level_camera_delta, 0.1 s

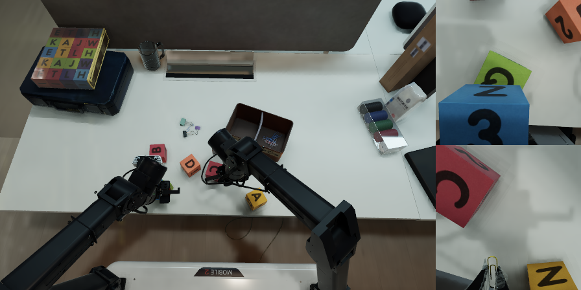R 39 805 262, -7 99 9, 95 4 31, 6. L -192 781 216, -2 94 33, 100 1 1, 43. Camera 895, 0 91 42, 100 0 0

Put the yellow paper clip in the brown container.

R525486525507487499494 L507501500500500501496
